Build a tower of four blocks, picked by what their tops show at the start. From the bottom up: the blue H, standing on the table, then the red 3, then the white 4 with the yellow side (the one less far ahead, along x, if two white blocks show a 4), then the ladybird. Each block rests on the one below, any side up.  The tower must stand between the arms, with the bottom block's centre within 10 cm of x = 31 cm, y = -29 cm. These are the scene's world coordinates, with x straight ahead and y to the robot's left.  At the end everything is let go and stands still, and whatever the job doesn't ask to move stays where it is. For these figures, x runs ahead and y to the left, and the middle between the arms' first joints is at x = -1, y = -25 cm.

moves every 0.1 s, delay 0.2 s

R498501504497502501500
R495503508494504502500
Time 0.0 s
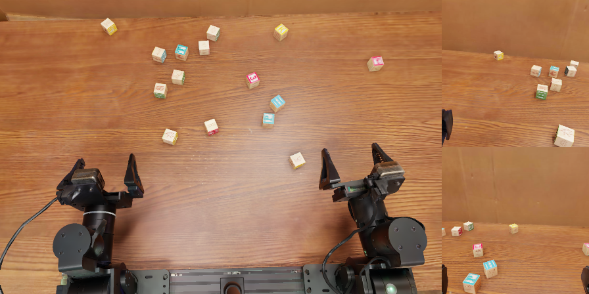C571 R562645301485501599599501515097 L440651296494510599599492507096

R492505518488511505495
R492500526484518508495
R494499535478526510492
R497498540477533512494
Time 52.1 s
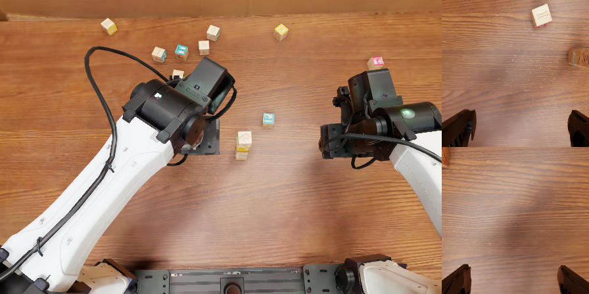C571 R562662308500597524600499504063 L484648305498597524600501503063

hold
hold
hold
hold
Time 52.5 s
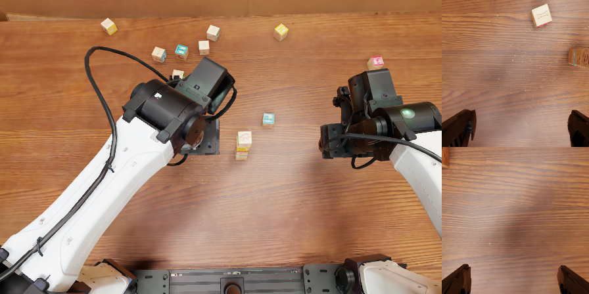C571 R562662308500597524600499504063 L484648305498597524600501503063

done
